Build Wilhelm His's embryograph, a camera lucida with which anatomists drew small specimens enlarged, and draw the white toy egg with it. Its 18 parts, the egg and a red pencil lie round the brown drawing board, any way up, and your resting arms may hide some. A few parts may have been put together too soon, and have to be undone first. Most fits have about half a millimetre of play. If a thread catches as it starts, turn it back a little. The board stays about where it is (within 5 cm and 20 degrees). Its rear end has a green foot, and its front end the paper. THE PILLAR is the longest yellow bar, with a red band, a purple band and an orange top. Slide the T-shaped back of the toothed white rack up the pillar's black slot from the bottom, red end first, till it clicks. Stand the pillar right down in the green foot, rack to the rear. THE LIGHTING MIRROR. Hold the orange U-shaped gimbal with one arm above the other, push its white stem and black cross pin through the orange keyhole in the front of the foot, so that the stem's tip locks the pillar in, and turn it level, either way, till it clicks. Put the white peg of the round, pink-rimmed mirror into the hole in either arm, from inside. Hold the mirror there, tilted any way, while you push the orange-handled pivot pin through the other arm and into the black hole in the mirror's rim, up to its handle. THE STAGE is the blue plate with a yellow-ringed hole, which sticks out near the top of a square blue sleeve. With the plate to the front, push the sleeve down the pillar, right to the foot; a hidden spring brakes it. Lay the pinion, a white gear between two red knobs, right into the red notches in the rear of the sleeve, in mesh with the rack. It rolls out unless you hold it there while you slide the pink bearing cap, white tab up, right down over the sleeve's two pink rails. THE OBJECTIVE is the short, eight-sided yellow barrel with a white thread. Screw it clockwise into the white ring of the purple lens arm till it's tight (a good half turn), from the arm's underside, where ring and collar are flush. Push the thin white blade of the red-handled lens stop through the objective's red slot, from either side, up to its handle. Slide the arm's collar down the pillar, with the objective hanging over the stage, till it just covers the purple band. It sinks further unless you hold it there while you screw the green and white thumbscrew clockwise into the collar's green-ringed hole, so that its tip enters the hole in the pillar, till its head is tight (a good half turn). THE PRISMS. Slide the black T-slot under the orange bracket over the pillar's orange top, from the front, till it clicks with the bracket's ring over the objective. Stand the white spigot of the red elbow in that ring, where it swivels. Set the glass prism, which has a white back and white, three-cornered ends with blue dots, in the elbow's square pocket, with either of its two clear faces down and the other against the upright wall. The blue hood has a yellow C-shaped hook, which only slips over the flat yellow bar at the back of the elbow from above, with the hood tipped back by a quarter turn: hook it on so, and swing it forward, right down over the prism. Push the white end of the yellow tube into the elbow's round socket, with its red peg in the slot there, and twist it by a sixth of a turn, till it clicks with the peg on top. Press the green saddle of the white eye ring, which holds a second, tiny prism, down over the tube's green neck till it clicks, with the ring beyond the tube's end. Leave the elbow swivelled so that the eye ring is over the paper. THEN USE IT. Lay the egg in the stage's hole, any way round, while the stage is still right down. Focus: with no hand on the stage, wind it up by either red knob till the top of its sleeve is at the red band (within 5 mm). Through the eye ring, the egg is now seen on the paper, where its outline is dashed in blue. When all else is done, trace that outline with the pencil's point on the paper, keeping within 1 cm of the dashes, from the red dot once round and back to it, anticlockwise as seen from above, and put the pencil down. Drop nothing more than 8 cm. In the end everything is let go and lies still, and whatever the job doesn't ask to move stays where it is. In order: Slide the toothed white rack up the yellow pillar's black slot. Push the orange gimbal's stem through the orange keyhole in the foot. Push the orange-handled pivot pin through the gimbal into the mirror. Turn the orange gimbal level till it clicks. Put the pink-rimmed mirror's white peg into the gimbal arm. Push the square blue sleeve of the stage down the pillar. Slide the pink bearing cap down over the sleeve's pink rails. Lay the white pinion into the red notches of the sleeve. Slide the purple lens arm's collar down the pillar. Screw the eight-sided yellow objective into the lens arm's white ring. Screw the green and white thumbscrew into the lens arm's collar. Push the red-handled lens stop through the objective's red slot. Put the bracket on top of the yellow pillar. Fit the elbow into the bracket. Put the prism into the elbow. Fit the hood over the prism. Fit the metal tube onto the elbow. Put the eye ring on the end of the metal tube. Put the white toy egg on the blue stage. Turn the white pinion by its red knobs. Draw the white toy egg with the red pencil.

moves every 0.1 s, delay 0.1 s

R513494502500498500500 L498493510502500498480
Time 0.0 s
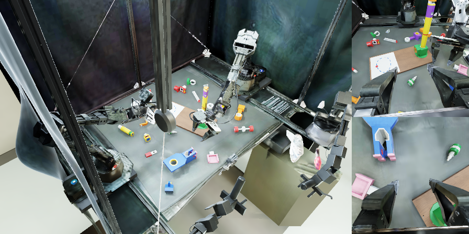C545 R524740460448583480449488585060 L484705474572535560565496424061

R528487503501496500500 L495487521504501497480
R537478503500494500500 L493482530506501495489
R531479500499495500500 L496482525506501496500
R528479505499496500500 L507482521504507497500
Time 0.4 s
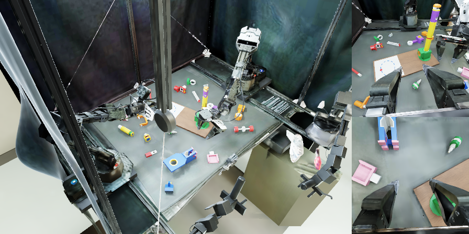C545 R532738462449584480446487583060 L482702480573531560564497424042

R528477511499497500500 L518479519504512498500
R530473513498497500500 L521478522504514498500
R530473515498497500500 L527478522505517498500
R526474518498497499500 L532479522504520498500
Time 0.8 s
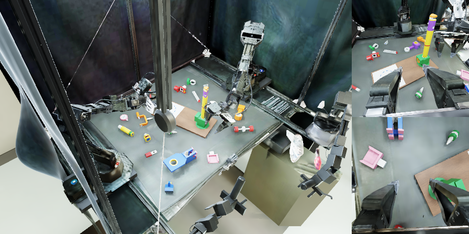C545 R542731466450584479443487581060 L488698485582528550553497415042

R516482513 L523484516503514499500
R514482514 L522486515503514499500
R517480519498500499500 L527485516504517498500
R519477524497500499500 L533486517504520497500
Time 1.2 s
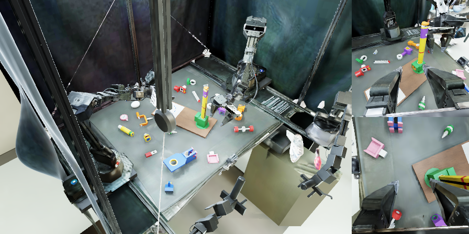C545 R548725472452585477442488581060 L497695490591526533534499406042

R519476526496500499500 L534488515504521497500
R516477529496501499500 L533491513504522497500
R514479530496502499500 L531494511504522498500
R512480532496503498500 L529498509503522498500
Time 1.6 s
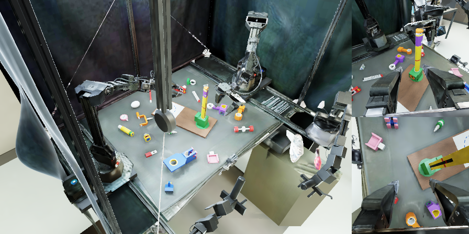C545 R553716482452584474443493582060 L507694496597524509509500400042

R510482533496504498500 L528502506503522498500
R508483534496505497500 L523504503502520498500
R507485536495505497500 L517503502502517498500
R506486537495506497500 L514503502502515499500
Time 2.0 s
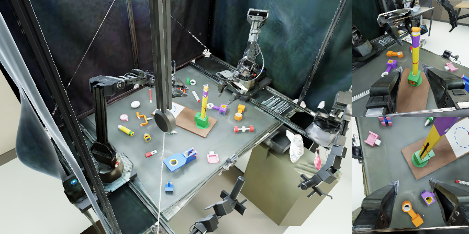C545 R557709494453584472447499585060 L515699498596523485484501401042

R505487538494507497500 L513503501502515499500
R506488538493507497500 L512505501501514499500
R506489538493508497500 L511506499501515499500
R504495525496505497500 L509499499502510499500
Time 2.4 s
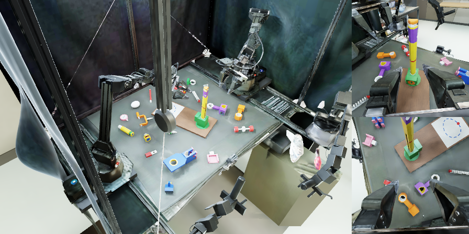C545 R560703508453582468454509589060 L518704499592523468467499405042

R506496525495505497500 L508502499502510499500
R507494528493506497500 L509506500502510500500
R508494530492507497500 L509508499502511500500
R506497522494505498500 L508503499503509500500
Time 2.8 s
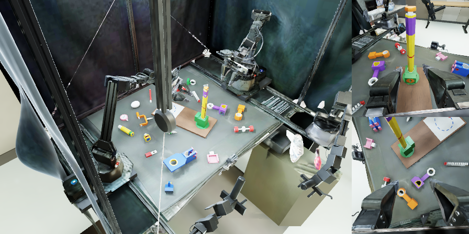C545 R563700518453580464461518590060 L519710499587524457456498410042

R506499518495504498500 L511499497503506499500
R506499514495503498500 L513496496502503499500
R505499512495503499500 L515495496502502498500
R504500509496503499500 L514492496503502498500
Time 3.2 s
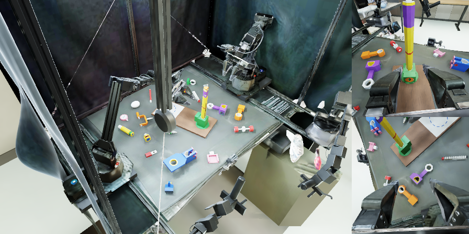C545 R565698525452578459466527590060 L521715498583526451450497413042

R504501507498502499500 L512491497503501498500
R503500506498502499500 L511490498503501498500
R503501506498502498500 L511490499503501498500
R502501506498502498500 L511490498503501498500
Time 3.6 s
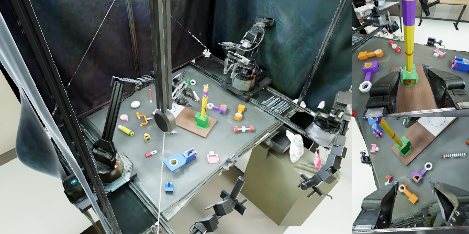C545 R567697528451575456468531589060 L524716496582526450449496414042

R501501506498502499500 L511490498503500498500
R501502503 L509489499503500498500
R500502500 L507488500502500497500
R499502498 L505487501502500497500
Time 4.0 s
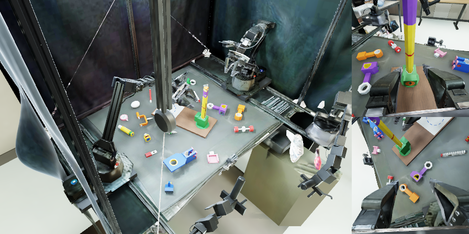C545 R568696530450574455470535589060 L525718496582526449448496414042

R499502498 L505487501502500497500
R499503498 L505486500503500497500
R499502498 L505486501503500497500
R499502498 L504487501503500498500
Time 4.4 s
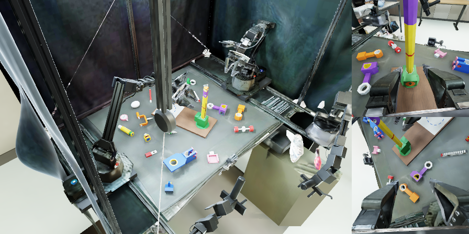C545 R568696530450574454470535589060 L526717496582526450449496414042

R499502498 L503488500503501498500
R499501498 L502491500
L501494500
L500497500
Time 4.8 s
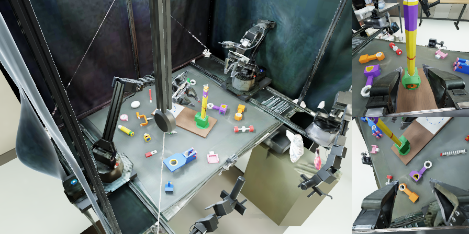C545 R568697530451575456471534589060 L527715496583525450448499414042

L500498500
hold
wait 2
L508501495
L515502491501499500500
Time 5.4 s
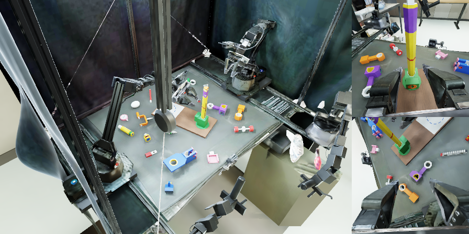C545 R568697530451575456470534589060 L527715496583525450448500415042

L515502491
L513504490
L509508492
L505507494
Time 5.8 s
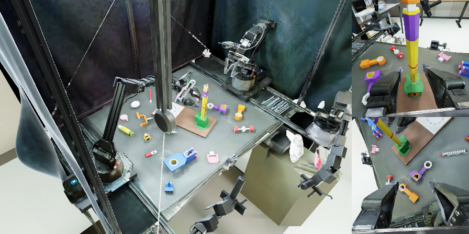C545 R567697530451575456470534589060 L532714493583526450448502414042

L505508494
L504508494
L505509493
L504508494
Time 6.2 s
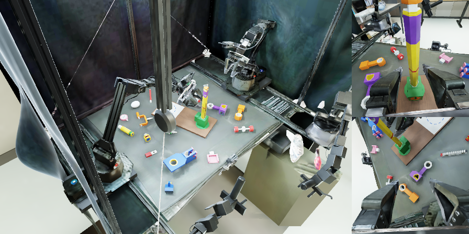C545 R567697530451575456470534589060 L535714492583526451448503414042

L504509494
L505510495497499501500
L504510495497499501500
L502510495497500502500
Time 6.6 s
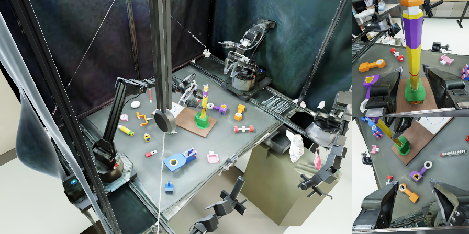C545 R567697530451575456470534589060 L537714491583525451449503414042

L500511497497500502500
L498511498497499502500
L498511498497499502500
L499510499497499502500
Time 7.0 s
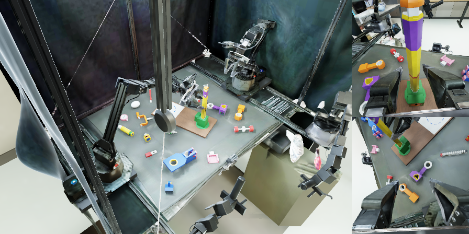C545 R567697530451575456470534589060 L537714490583525451449503414042

L498511498497500502500
L499509499
L499508499
L499504499
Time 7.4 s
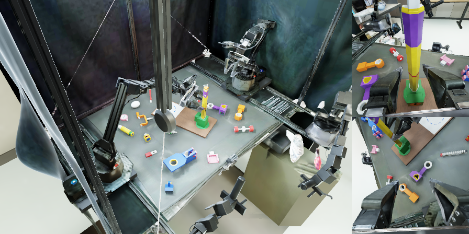C545 R567697530451575456470534589060 L537716490583525451449501414042

L499503500
hold
hold
L500500500500500500460
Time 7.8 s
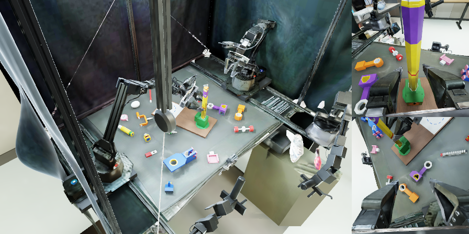C545 R567697530451575456470534589060 L537717490583525451449500414042

L500500500500500500460
L500500500500500500473
L500500500500500500479
L500500500500500500479
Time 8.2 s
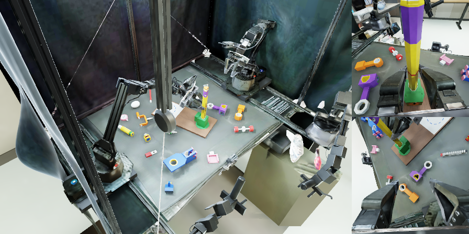C545 R567697530451575456470534589060 L537717490583525451449500414022

L500499500501500500479
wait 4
L499497500
L498495500500501500490
L498493500
L498491500
L498488501
L498485501
L499482502
L499481501
L499480502502501498490
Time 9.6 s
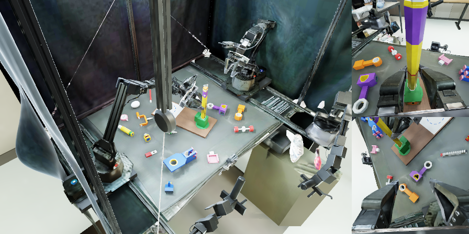C545 R567697530451575456470534589060 L537717490582526450449498414022

L500480502502501497490
L500481502502500497490
L500481503502500497490
L500481503502500497490
L500481502502500497490
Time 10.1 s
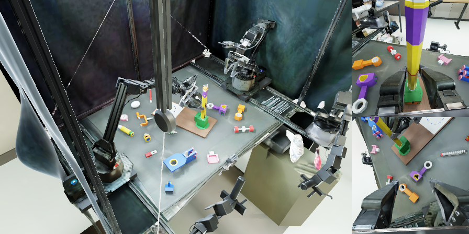C545 R567697530451575456470534589060 L536717489582527450448498414022

L501483502502500497490
L502489502502500497490
L502492503
L502493503
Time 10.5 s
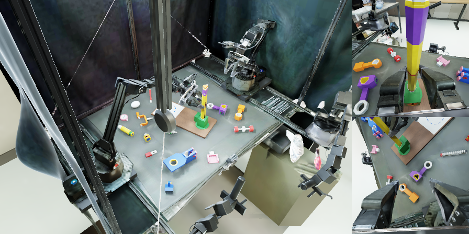C545 R567697530451575456470534589060 L536714489582526449448498415022

L501495503
L500502502
L500505502
L500504502
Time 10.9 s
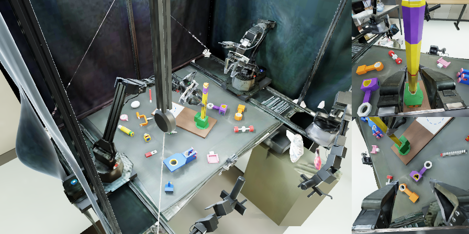C545 R567697530451575456470534589060 L537711489582525449447501415022

L500505501
L500504501
L500504501
L500504501
L500504501
L499503501
L499504501
L499504500
L499504500
L499503500
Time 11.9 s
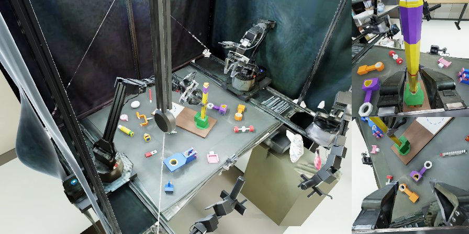C545 R567697530451575456470534589060 L537711489583525450448501415022

L499502500
L499502500
L499502500
L499502500
L499502500
R495504504508498500469 L499498500
R490507508515495500469 L499493500
R488510509518492498481 L499489499499501500490
R488511507518491497500 L499485499
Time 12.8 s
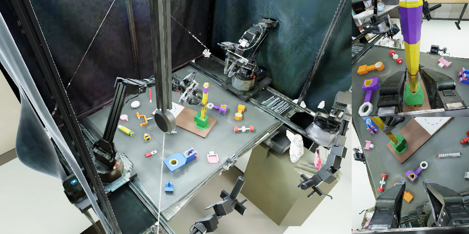C545 R566699531453579462465523591031 L537711489583525450448501415022

R489511506517489495500 L498482498
R490510505517487495500 L499480497
R489510506515487493500 L499474497
R489510505514486493500 L499469497
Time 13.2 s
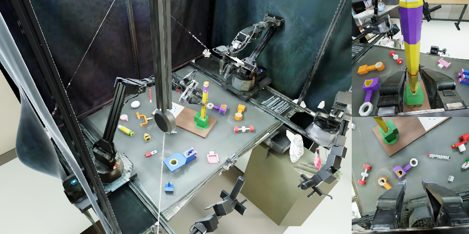C545 R561703534462589474451504587029 L537709490583525450448500415022

R488511507512486492500 L502459493506502494490
R489511506510485491500 L504452488511503489490
R488510507508484490500 L506456484515502485490
R487510507506483489500 L506466480515502484490
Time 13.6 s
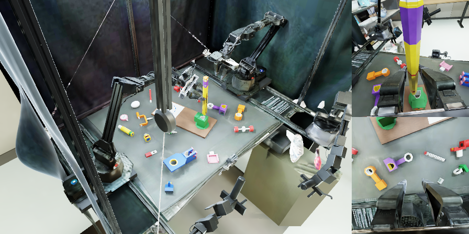C545 R557707536475595483434496575029 L537699490585523452448512415022

R486510507504483489500 L506475477514502484490
R486511508502483489500 L506478476514502485490
R486511508499483489500 L505479476514501486490
R486511509497483489500 L504480476514501486490
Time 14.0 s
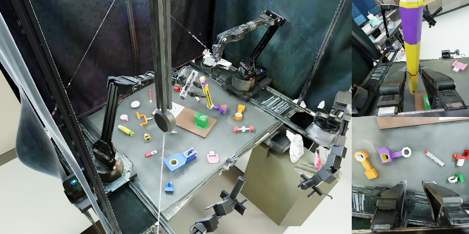C545 R551712539493599485418502557029 L538692487589516457454540421022

R485510510494483490500 L503481476515500486490
R485511510493482491500 L502482476515500487490
R484510511490483492500 L502483476515499488490
R485511511488483493500 L501484476515499488490
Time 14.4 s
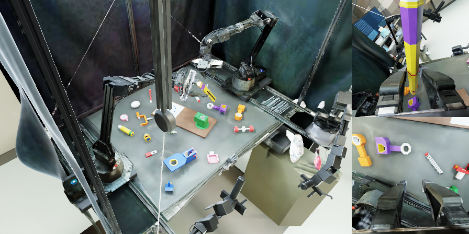C545 R545717544509598480408516535029 L538687483592509462465564431022

R484510512486485495500 L500486478515498488490
R484510513485485497500 L499486478515498489490
R485510514483486498500 L498488478515497490490
R485510514482487499500 L498489477515497490490
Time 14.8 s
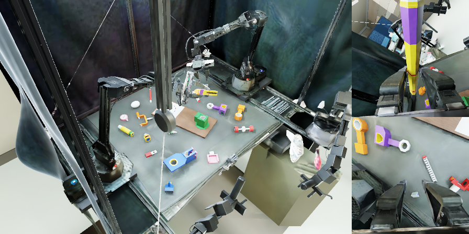C545 R538723549522593469404526510029 L537684479595504469479583448022

R486509516481488501500 L497491477515497491490
R486509516481488503500 L496492478515497492490
R487509517480490505500 L495493478515496492490
R486508516480491507500 L494494479516496492490
